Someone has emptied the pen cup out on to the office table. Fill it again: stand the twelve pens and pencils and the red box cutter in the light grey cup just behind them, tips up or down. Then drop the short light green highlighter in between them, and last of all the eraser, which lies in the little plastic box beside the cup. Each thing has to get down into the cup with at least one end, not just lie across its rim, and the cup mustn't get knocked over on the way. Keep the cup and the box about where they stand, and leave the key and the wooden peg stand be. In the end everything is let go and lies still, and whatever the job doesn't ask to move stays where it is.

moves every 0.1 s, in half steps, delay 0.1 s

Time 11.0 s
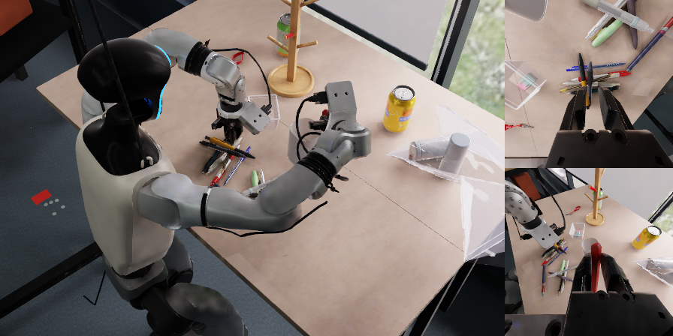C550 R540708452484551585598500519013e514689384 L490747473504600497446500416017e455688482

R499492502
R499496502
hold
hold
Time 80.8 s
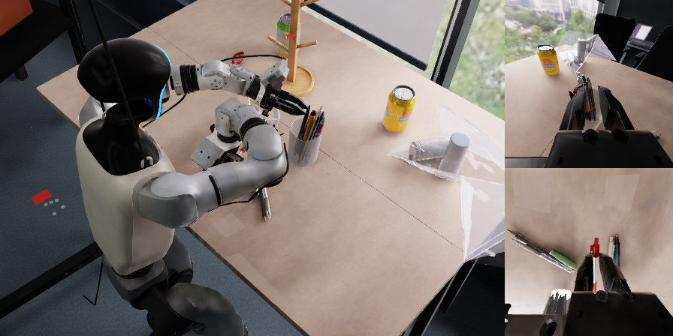C550 R485752457485599503424486564009e509697414 L530729480592527471473488404017e445715485

R509462502504528521492 L443476512508510506500
R510466500504526518492 L444488520511508506500
R510466500503526520492 L442494516508510506500
R513464500504528521492 L437498517508510506500
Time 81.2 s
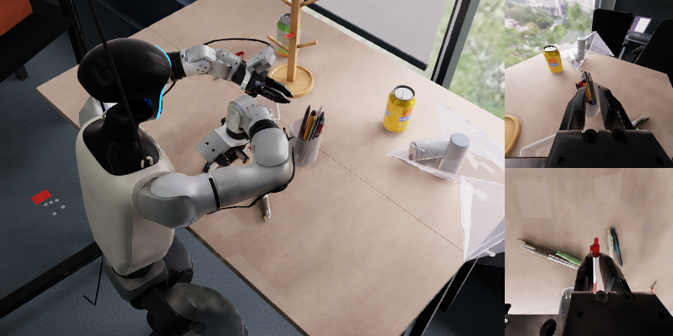C550 R488747457477597507436479574009e511696410 L521725483590531469470492405017e438712488

R513468500503526520492 L441500520508508506500
R514466501503528520492 L442502516506510505500
R514464501504530521492 L439506521508510506500
R517468501504528518492 L444504523508506503500
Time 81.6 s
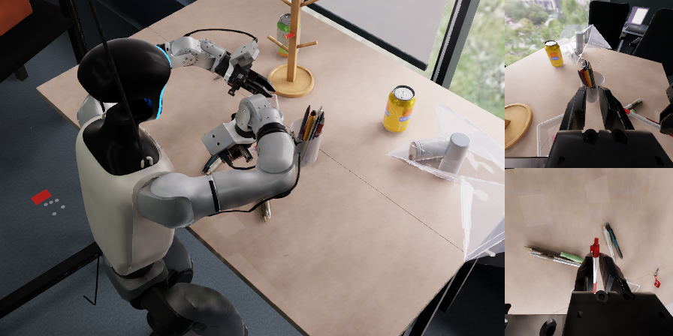C550 R491742456469594512451473583009e513695406 L510725488587536467466495406017e430710490

R517466501505526519492 L444506523509508505500
R519464502504528521492 L439510526509508505500
R519466502504526518492 L444510527511506506500
R520466503504530521492 L469506514506504502500
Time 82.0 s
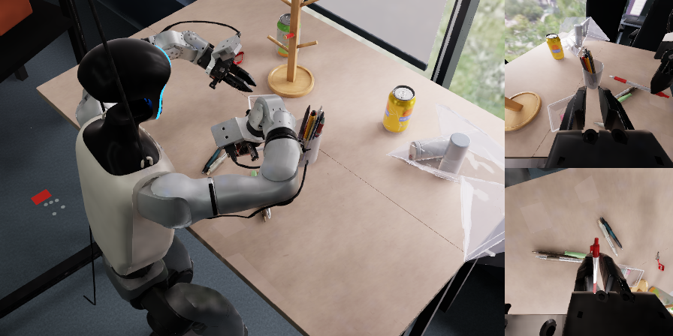C550 R495738456463591519468468589009e514694401 L500726493585540465463498407017e423707491

R524466501504534524492 L490504503
R533462500505540526492 L497504500
R533462500505540526492 L496506502
R536460500506542528492 L496508502
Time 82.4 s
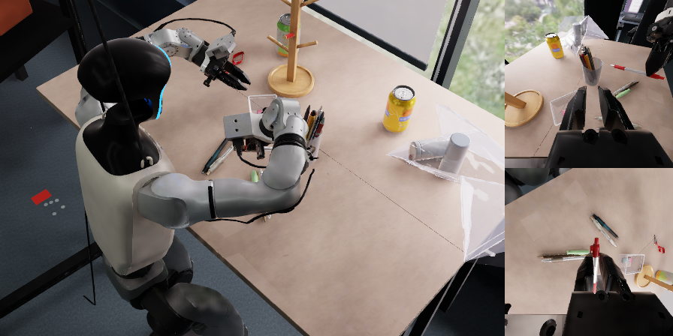C550 R500733455457586528490464593009e515693396 L498726494584541464461499408017e420706490

R537460501506542528492 L496508502
R537460501506542528492 L498506503
R536460502506540528492
R539460502506542528492
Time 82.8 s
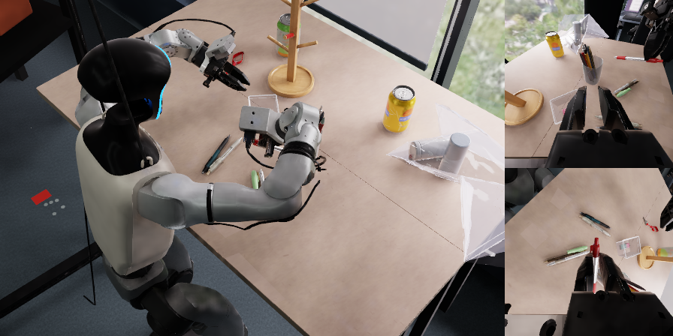C550 R507728455453579541518463591009e515693391 L497726494584541465462499408017e420706490

R539458502506542528492
R542458502508542526492
R542460502508542526492
R543462500508542526492
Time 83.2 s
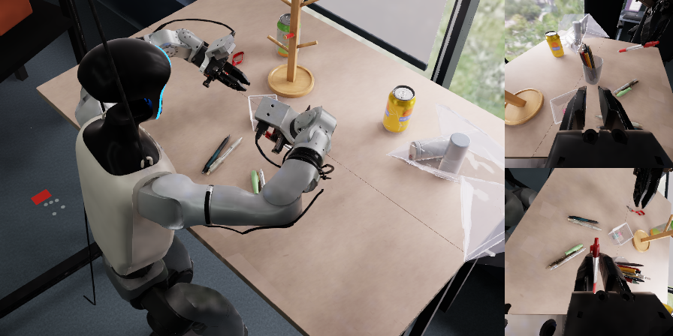C550 R514723454454571553544466583009e515692388 L497726495584541465462499408017e420706490

R543460500506542528492
R543460500506542528492
R544462499508542526492
R546460500508542526492
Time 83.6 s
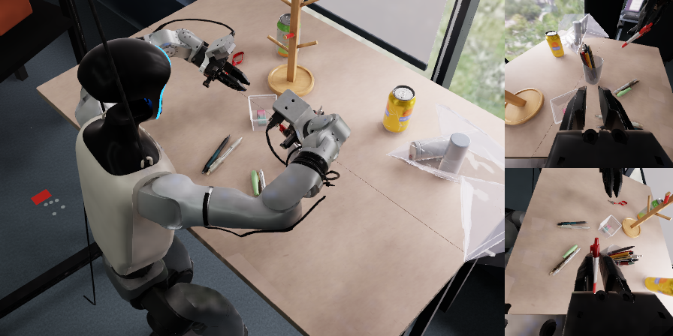C550 R521719454459564565567474569009e514691385 L497726495584541465462499408017e420706490

R546460500508542526492
R546460500508542526492
R547458498509542525492
R544460499509538522492
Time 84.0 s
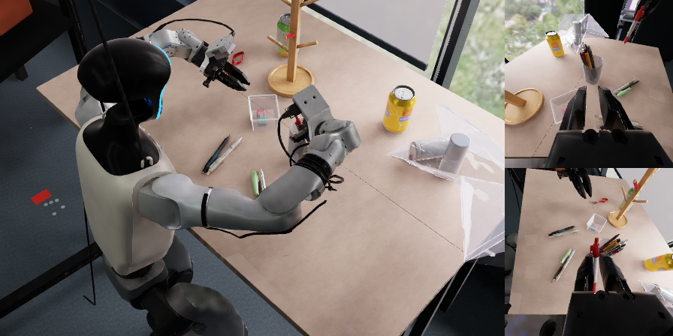C550 R529714453467558575585484550009e514690384 L497726495584541465462499408017e420706490

R537464498507534520492
R531470499507528518492
R521476499506518512492
R517478501507514508492
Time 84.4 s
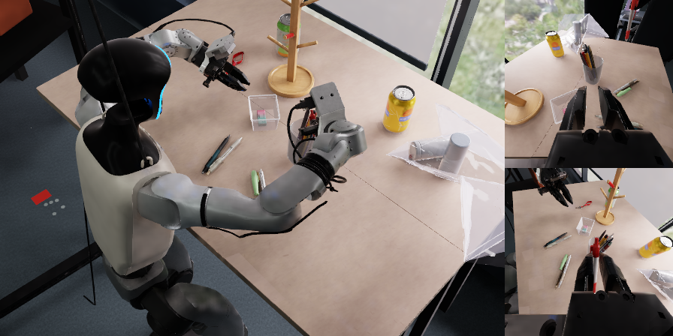C550 R535711453476554581594493533009e514689383 L497726495584541465462499408017e420706490

R514478501507512508492
R514476501507514508492
R517476501505516509492
R516476499505514509492
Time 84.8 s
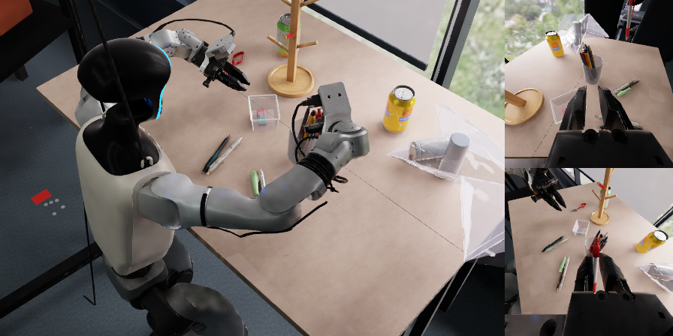C550 R538710452480552583597497526009e514689383 L497726495584541465462499408017e420706490

R516478499505514509492
R509482502506508505492
R502484504506504502492
R499486504
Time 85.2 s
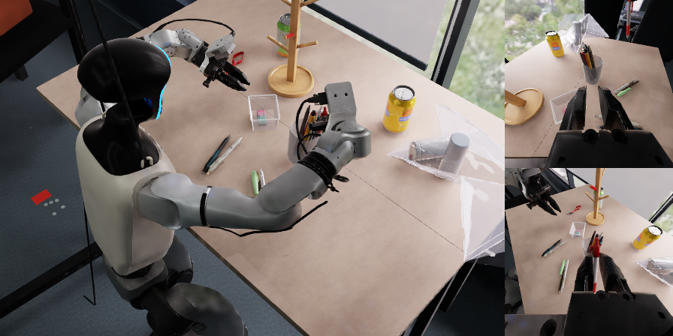C550 R540708452483551584598500519009e514688383 L497726495584541465462499408017e420706490

R499488502
R499488502
R499488502
R500490500
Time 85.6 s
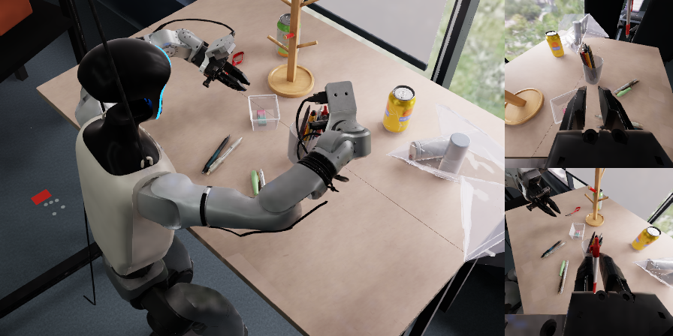C550 R540708452484550585598500519009e514688383 L497726495584541465462499408017e420706490

R500494500
R500496500
hold
hold
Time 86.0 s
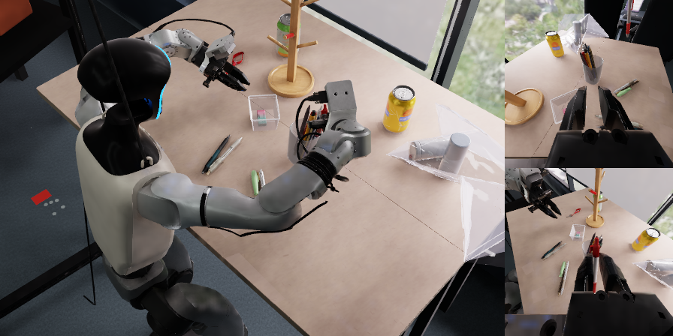C550 R540707452484549586598500519009e514688384 L497726495584541465462499408017e420706490

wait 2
R496490522508504503492 L495506491510512503500
R492480547515508509492 L489514484522524507500
R486470567526512515492 L487520480528530509500
R484468576531512519492 L487520480530530508500
R488476559526510515492 L491516485522522507500
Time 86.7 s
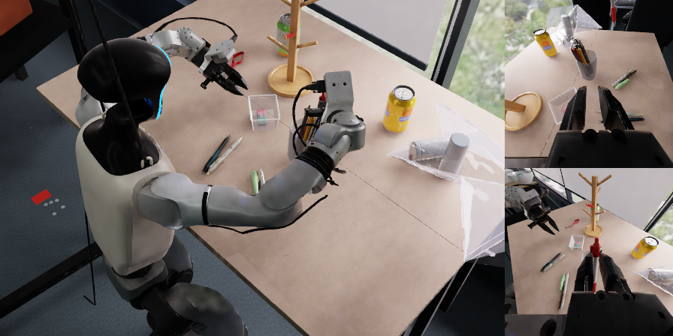C550 R539703460486539591599503514009e514689386 L496728492578548459450508414017e421706491

R487484563526512515492 L491516485522522507500
R486488570531514516492 L490516480525526507500
R482490559526508512492 L492514484521522506500
R486496547523508510492 L492516481522524507500
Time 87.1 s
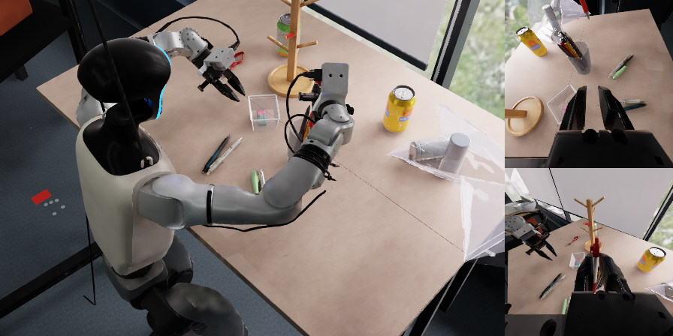C550 R536702472490523597599511507009e515693390 L494731490570557457439516423017e422705491

R490508543521510509492 L490518480525528507500
R486534537515506507507 L488522476531534509500
R490544525509502502500 L487522477531534509500
R491560511 L487520477530532508500
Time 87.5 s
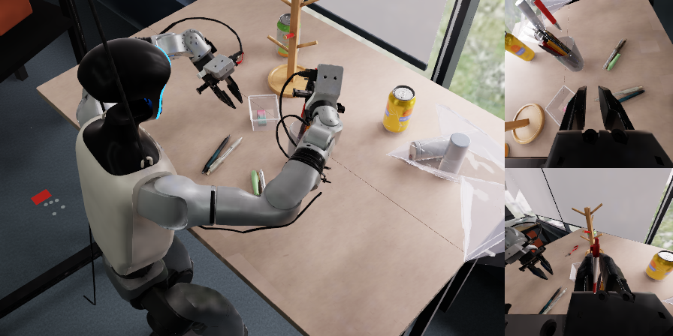C550 R535705478495513599599517503009e515699393 L492734488560567455426524437017e423704491

R491576505 L487520480527528508500
R490574500 L491516483522524507500
R488570503 L491516483525526507500
R489574501 L489518481527530508500
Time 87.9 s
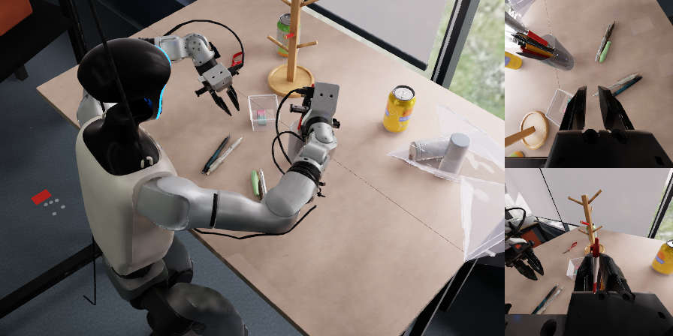C550 R534717479496512599598518502009e514706394 L491737485549576457416528453017e424704491

R490558503 L492514484521522506500
R495548504 L492516484521524506500
R495548506 L491518483525526507500
R494546508 L487520480531532509500
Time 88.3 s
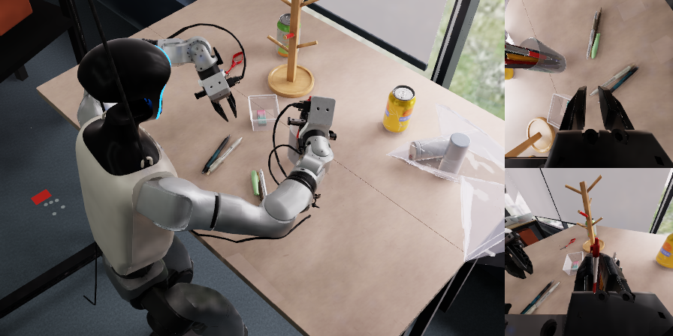C550 R534727479496511599598517502009e513711395 L489739483540583461409530470017e426703491

R497536508 L486522479533534510500
R496520505500498497514 L486524479533534510500
R493514502500496497510 L487524480533534510500
R494494501498496499505 L486524482533534510500
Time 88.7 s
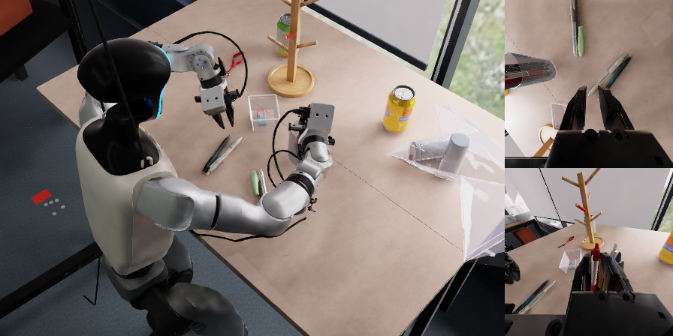C550 R534731480496511599599517502017e512714397 L487742479529591470404528493017e428703491

R495482504 L486524482533534510500
R496462482491494495500 L486524482531534509500
R498450460487494490500 L488524483530532508500
R497458462488494493500e510474457 L491518488522524507500
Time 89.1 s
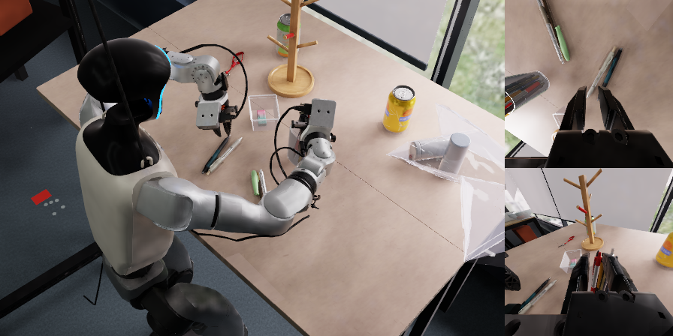C550 R535727478496514599599514502019e513711395 L485746476519597483404522517017e431703491

R489476456488492496500e503482457 L493516490522522507500
R494486442488490493500 L493518490524524506500
R501492443487492490500 L492516491521522506500
R498500443488492493500 L492516491522522504500
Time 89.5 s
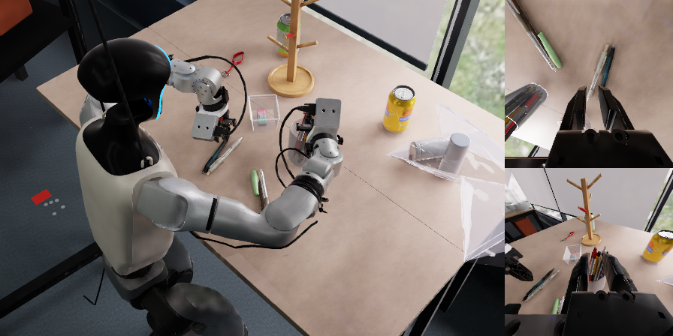C550 R536721468494521598599511504019e514706386 L484749474513599493407515533017e434703491

R500508434486492492500 L493518490525524507500e524486498
R505508438488494493500 L495516491521522506500e524484498
R500512442489492491500 L492520494522522507500
R501514443488492493500 L489524494520520507500
